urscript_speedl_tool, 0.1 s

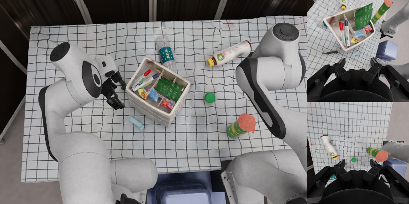R 362 1055 406, 1 100 -5, 9 -5 -99, 85. L -126 1059 343, 39 91 -10, 38 -26 -89, 85. Camera 1352, 0 96 29, 100 0 0

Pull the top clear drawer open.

speedl(in_tool([0.000, 0.000, 0.000, 0.00, 0.00, 0.00]), a=5) # right
rq_move(0) # right
speedl(in_tool([-0.021, 0.007, 0.076, -0.65, 0.60, -0.70]), a=5) # left
rq_move(0) # left
